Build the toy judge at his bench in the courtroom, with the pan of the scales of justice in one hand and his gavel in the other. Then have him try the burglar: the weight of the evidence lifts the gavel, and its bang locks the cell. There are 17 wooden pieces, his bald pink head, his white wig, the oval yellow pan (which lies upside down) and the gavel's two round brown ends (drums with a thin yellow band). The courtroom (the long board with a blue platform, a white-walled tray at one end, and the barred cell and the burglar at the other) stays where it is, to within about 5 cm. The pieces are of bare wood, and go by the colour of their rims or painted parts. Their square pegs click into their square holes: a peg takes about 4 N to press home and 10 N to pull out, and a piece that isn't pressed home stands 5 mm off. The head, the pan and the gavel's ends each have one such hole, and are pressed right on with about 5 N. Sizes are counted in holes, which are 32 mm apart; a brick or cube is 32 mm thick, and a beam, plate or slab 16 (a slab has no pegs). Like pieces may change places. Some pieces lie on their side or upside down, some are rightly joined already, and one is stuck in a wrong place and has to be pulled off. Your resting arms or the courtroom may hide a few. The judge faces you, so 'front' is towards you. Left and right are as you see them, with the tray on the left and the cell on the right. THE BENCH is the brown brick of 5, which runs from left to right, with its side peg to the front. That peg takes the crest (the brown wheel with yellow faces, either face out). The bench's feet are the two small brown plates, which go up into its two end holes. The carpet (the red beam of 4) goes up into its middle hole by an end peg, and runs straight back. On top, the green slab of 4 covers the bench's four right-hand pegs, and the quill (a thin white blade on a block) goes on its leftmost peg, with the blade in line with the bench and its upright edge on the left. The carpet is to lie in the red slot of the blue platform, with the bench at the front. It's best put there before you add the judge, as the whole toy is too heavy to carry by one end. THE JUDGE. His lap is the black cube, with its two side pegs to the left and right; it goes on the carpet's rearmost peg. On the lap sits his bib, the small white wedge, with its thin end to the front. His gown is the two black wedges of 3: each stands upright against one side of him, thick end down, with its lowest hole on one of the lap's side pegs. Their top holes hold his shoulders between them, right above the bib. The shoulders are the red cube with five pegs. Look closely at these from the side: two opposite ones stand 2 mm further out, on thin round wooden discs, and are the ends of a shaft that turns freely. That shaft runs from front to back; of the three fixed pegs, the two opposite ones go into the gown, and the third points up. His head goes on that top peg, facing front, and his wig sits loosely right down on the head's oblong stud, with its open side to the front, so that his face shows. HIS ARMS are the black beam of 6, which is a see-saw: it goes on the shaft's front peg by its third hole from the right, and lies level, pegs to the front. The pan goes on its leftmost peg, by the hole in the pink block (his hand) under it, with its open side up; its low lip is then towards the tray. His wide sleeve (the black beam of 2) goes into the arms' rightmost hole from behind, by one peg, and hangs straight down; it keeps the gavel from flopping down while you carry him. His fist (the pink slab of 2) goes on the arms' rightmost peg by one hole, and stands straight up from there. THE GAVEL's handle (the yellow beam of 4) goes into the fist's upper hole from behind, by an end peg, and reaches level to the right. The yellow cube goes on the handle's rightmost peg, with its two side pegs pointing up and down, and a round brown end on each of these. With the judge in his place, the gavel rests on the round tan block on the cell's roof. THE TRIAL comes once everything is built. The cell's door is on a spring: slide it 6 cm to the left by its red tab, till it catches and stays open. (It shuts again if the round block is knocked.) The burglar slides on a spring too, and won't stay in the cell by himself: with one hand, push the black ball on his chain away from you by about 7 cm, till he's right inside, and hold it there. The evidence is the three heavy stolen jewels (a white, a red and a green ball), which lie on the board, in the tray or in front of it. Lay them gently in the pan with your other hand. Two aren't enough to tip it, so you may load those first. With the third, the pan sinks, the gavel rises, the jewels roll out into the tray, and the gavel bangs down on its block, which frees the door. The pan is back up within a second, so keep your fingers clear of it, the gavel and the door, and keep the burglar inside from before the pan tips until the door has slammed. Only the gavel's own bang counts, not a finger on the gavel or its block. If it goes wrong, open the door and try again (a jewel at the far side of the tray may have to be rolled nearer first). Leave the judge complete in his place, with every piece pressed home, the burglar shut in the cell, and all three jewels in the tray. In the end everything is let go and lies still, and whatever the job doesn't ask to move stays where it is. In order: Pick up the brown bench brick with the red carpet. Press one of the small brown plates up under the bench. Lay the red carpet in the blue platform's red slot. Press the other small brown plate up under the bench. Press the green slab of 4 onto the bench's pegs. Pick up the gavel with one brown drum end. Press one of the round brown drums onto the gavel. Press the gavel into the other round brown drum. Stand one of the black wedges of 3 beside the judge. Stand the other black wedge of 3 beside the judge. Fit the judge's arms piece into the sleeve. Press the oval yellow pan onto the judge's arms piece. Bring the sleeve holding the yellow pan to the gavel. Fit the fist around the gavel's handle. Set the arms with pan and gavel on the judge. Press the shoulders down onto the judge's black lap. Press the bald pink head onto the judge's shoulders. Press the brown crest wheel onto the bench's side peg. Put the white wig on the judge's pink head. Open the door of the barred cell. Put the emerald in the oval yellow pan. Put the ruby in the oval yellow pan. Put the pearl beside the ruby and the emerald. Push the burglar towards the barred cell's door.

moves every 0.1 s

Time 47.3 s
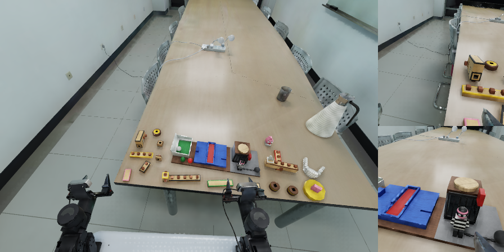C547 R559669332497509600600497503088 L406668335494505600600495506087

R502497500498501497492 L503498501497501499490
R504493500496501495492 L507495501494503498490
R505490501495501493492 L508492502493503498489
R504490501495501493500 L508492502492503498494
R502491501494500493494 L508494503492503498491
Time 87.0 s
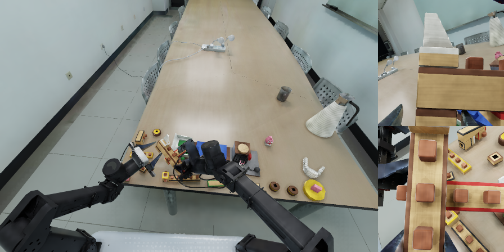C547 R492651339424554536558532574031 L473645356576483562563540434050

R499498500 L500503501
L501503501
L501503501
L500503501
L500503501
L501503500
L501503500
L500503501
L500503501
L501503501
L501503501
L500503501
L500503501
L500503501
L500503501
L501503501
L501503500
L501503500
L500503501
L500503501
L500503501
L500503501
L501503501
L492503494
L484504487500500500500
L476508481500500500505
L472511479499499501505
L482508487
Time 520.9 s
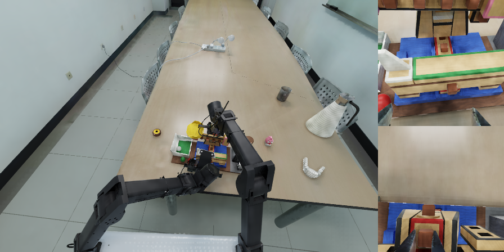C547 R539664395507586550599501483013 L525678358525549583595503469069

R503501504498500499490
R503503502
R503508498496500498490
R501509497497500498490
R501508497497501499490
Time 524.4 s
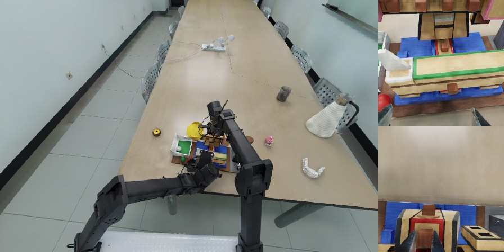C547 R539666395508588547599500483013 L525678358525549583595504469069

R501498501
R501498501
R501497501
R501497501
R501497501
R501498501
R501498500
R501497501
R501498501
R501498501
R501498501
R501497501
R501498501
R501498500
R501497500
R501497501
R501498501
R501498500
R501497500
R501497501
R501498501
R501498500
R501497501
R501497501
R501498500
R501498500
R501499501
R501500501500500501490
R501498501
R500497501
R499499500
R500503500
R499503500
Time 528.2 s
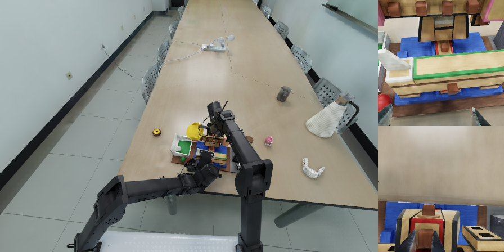C547 R539667395508588547599500483013 L525678358525549583595504469069

R502498500
R499499501
R498499500
R497499498
R499500497
R500500495
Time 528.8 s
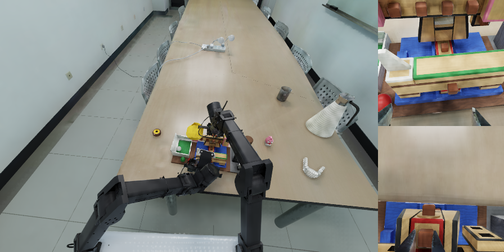C547 R539667395508588548599500483013 L525678358525549583595504469069

R502499497
R503500498
R502500500
R499500501
hold
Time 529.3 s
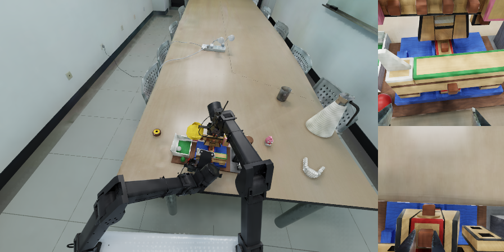C547 R539666395507588548599501483013 L525678358525549583595504469069

R500501502
R500508499497500500490
R499513497496500500490
R499513496496500500490
R499515494495499500490
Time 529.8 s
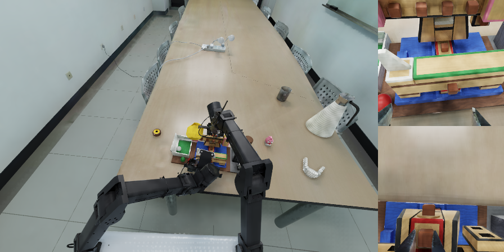C547 R539667395508588547599501483013 L525678358525549583595504469069

R499517493494499500490
R499519492494499500490
R499520491493499500490
R499520491493499501490
R500520490492499500490
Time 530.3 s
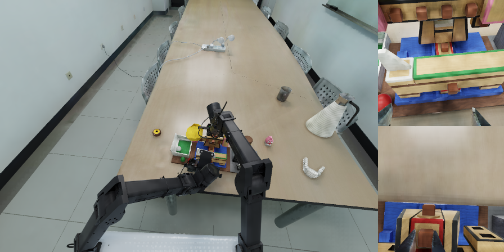C547 R539668395508588547599500483013 L525678358525549583595504469069

R500520490492499500490
R500519491492499500490
R500518491493499499490
R500519491493499500490
R500519491492499500490
R500519491492499500490
R500519490492499500490
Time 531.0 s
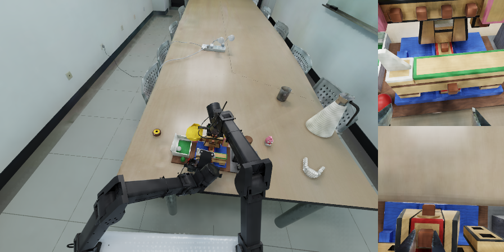C547 R539668395508588547599500483013 L525678358525549583595504469069

R500519490493499500490
R500519491492499500490
R500519491492499500490
R500519490492499500490
R500519490493499500490
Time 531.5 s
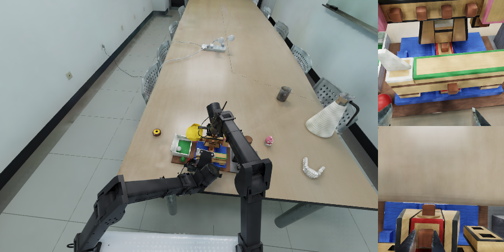C547 R539668395508588547599500483013 L525678358525549583595504469069

R500519491493499500490
R500519491492499500490
R500519491492499500490
R500519490492499500490
R500519490493499500490
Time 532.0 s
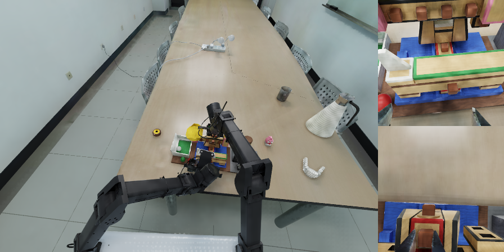C547 R539668395508588547599500483013 L525678358525549583595504469069

R500519490492499500490
R500519491492499500490
R500519491492499500490
R500519490492499500490
R500519490493499500490
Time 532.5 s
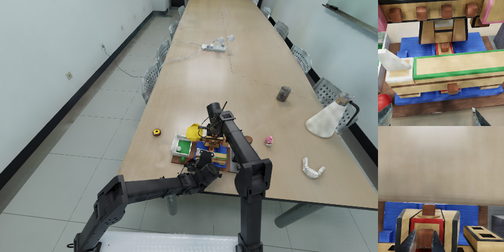C547 R539668395508588547599500483013 L525678358525549583595504469069

R500513493495499500490
R500507496497499500490
R500504498498500500490
R500501500499500500490
R500502499
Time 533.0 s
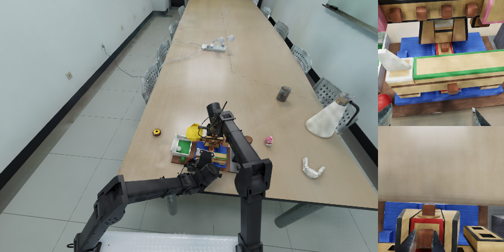C547 R539668395508588547599500483013 L525678358525549583595504469069

R500503499
R501503499499500500514 L492492502499501501510
R501503499499500500512 L483483504498502502510
R500503499499500500509 L476477506496504503506
R500503499 L471476510495505503500
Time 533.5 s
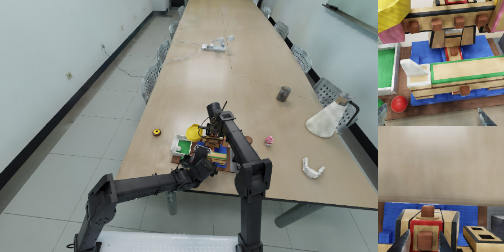C547 R539668395508588547598500483024 L519671360526552581594505467078

R500503499 L473482508495505504500
R499498495 L474492512495507504500
R499494492 L473500518494508504500
R499490489 L472503521493508503500
R498492491 L481501515495506502500
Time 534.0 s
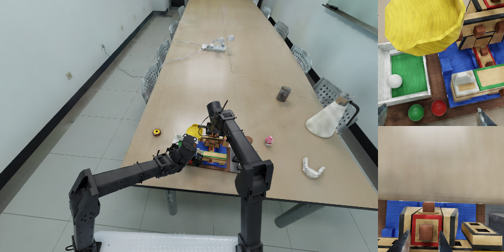C547 R539665394508588548598500483024 L504669369528560575592506460078

R498489489499499500510 L483501514496507501500
R498486486498499500510 L481504516496509501500
R498481484498500500506 L474505523496508501500
R498487487 L482502517497506501500
R509492492 L484501514498507500500
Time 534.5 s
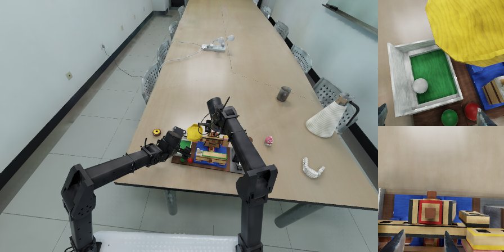C547 R538657390508587548598500483033 L493671377532566568588506453078

R519493497497500501500 L480502515497509499500
R526490499 L473503521497509498500
R517495498498498502500 L480501516499507499500
R519503501497497502500 L483500512500508498500
R525506505497497502500 L481500513500509497500
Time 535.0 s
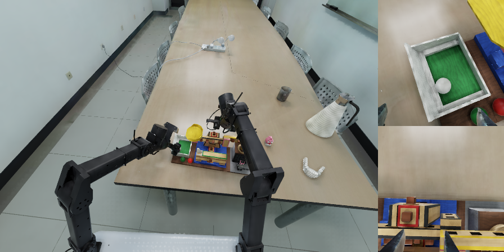C547 R549652391507587549598503482033 L482674385539568562583503444078

R535505508499499502500 L472501519500509497500
R524508505 L479499514501506497500
R521508506499497502500 L482500511501508496500
R524509507499496502500 L479500511501509496500
R534508508 L471500516502509496500
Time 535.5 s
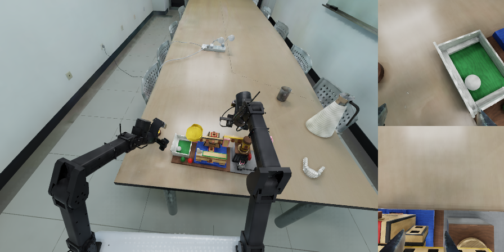C547 R565652395506586550598504481033 L468674392547566559578500438078

R525506506 L479501512502507497500
R522507504500497501500 L482503509503509496500
R525508503501497502500 L478503510503510495500
R534508505501498502500 L470504514504509495500
R525506504 L479503510503507496500
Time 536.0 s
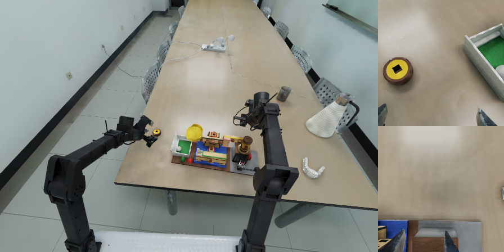C547 R581653397507585552598504480033 L453676399554562557573499432078

R522508503501497501500 L484505510505508496500
R524510502502496502500 L483508513506509495500
R534510502503497501500 L476511517506508494500
R525506501502498501500 L481507513505506496500
R522508501503497500500 L492509513505506496500
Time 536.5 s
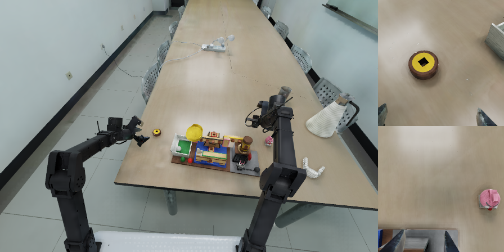C547 R595655398507583556598505480033 L443681405561556557569499427078

R524512500503496501500 L497514516506507496500
R533513498504497500500 L495522517505507496500
R524507499504498500500 L494515512504504497500
R520511498504497499500 L501508511504504497500
R520514496505496499500 L508506512504504497500
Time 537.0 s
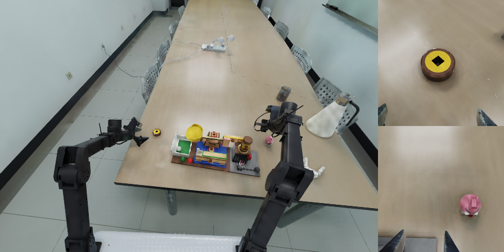C547 R608661396508580560598504482033 L440690411564552557565501424078

R529518493506497499500 L511511512502504497500
R521512496505498499500 L509508507501503497500
R516513495506497498500 L510503505501503498500
R514515493506496498500 L512500506502503498500
R518517491506497498500 L511502506501502498500
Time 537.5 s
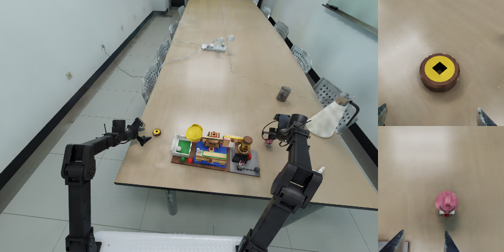C547 R620669392511575565598501481033 L443694415566550556564502423078

R514512493505498498500 L508503504
R507511500504497499500 L505500502
R502511505504496500500 L503498501
R502514505503497500500 L502498501
R502516503 L502498501
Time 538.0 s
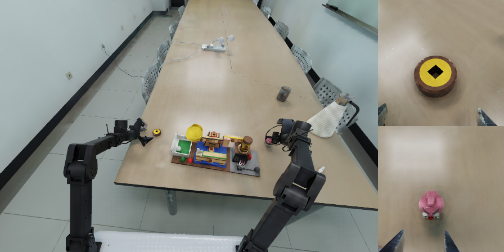C547 R625673391514571569598499482033 L445695415566550555563502423078

R500513502 L502498501
R498511503 L502498501
R497511505500497502500 L502498501
R497512506499498502500 L502498501
R497511506 L502499500
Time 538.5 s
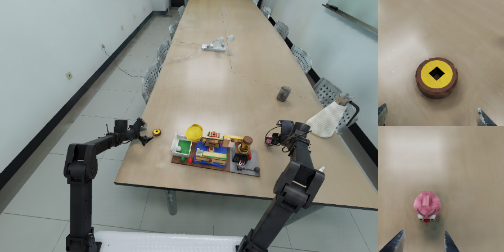C547 R626676393514571569598499482033 L445694416566550556563502423078

R496509506
R497508504
R497506502 L501499499
R497504501 L502500499
R497504501 L501500499
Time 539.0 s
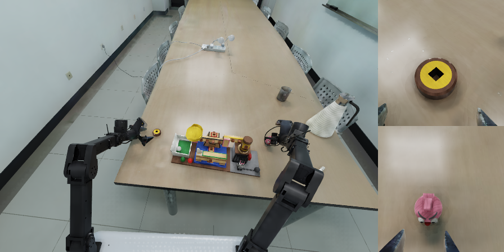C547 R626677394514571569598499482033 L445694416567550556563502422078

R497504501
R497504501
R497505501
R497504501
R497503501
R498502500
R498502500
R498502501
R498502500
R497502500
R498502500
R498501500
R497501500
R497502500
R497502500
R498502500
R498502500
R497502500
R497502500
R498502500
R498502500
R498508507 L507504505500498500500
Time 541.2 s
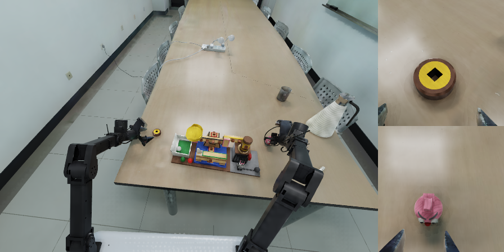C547 R626678394513571569598499482033 L446694416567549555563501422078

R499514513 L513508509500495500500
R499512511 L510507509500495500500
R500511509 L510506509
R502509510 L508505511
R501510510 L506505511
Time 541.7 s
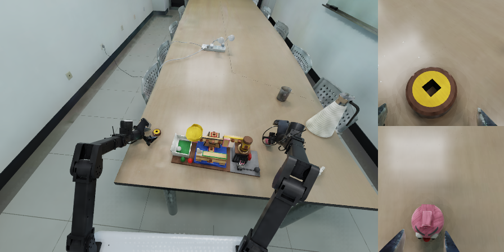C547 R626683399512571569599499483033 L451698419566549557566500424078

R500510508 L506505509
R500507507 L506503508
R500506506 L505504507
R500506504 L503503506
R500507505 L503503506
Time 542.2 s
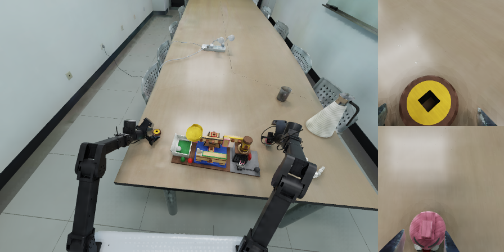C547 R627686402512571569599499483033 L454700421566549557565500424078

R501507505 L504503507
R500505503 L503503505
R499503502 L501502503
R500502502 L500501503
R499503501 L500501503
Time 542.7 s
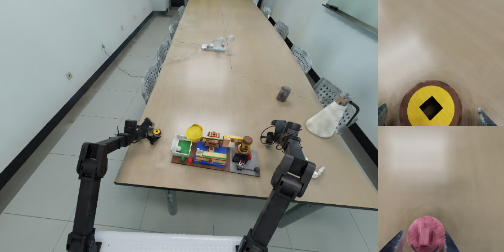C547 R627687404512571569599499483033 L454701423566549558566501425078

R499503500 L500501502
L500501502
R499502500 L499500502
R499502500 L499500502
R499502500 L499500502
R499502500 L500500502
R499502500 L500500502
R499502500 L499500502
R499502499 L499500502
R499502499
R499502499
R499502499
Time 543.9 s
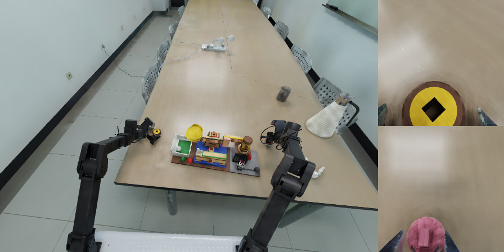C547 R627687404512571569599499483033 L454701423565549558566501425078

hold
hold
R499501500501500500467 L500500500501500500460
R500500500501500500467 L500500500501500500460
R500498501501500500481 L500500500501500500460
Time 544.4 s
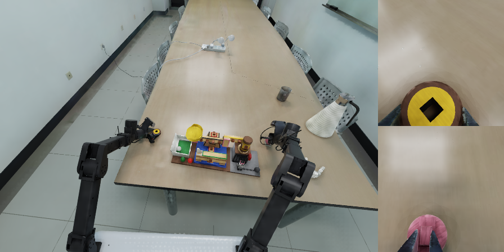C547 R627689403512571569599500483009 L454701423565549558566501425051

R500497501501500500492 L500500500500500500460
R500497501501500500492 L500500500500500500460
R500497501501500500492 L500501500500500500460
R500497501
R500497501
R500497501
R500497501
R500497501
R500497501
R500498500
R500498500
R500498500
R500498500
R499498501
R500498500
R500498500
R500498500
R500498500
R500497500
R500498500
R500498500
R500498500
R500498500
R500498500
hold
R500498500
hold
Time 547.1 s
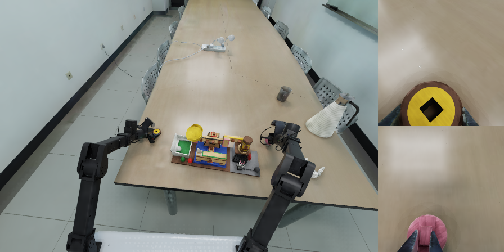C547 R627689404512571570598500483009 L454701423565549559566502425051

hold
hold
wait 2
L500490500
L500481499
L502465497501501501490
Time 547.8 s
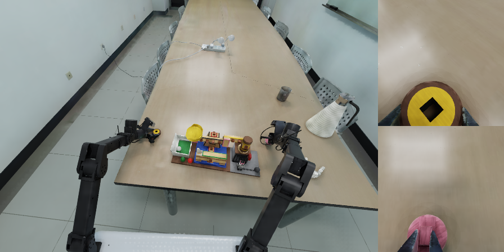C547 R627688404512571570599500483009 L454700423564551557567500425051

L504449497503502501490
L516446490509507505490
L526455480512511510490
L530468474512512512490
L527475474511512512490
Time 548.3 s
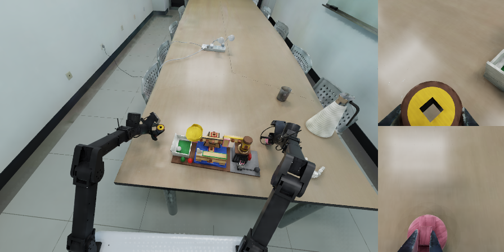C547 R627688404512571570599500483009 L465682415566552554555516418051

L517479483510508508490
L514479483510508508490
L516477479511509510490
L514478482510508508490
L517477479511510508490
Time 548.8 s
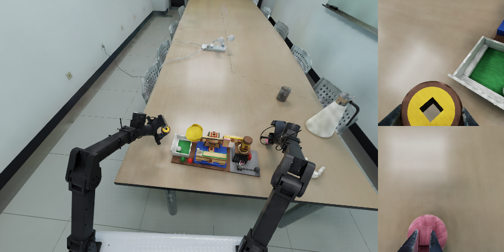C547 R627688404512571570599500483009 L473675406567554552540533415051

L517479475511510509490
L512482481510508507490
L514480479511509507490
L515481474512511509490
L510482481510508507490
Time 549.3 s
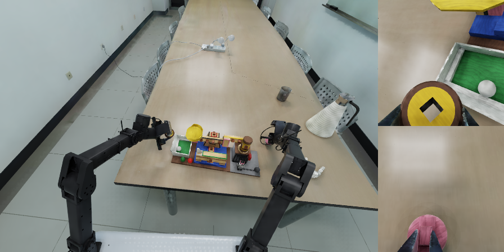C547 R627688404512571570599500483009 L479669396567555550522549416051

L512481478510509507490
L512483473511510509490
L507485480509508506490
L510484477511510506490
L510485473512511508490
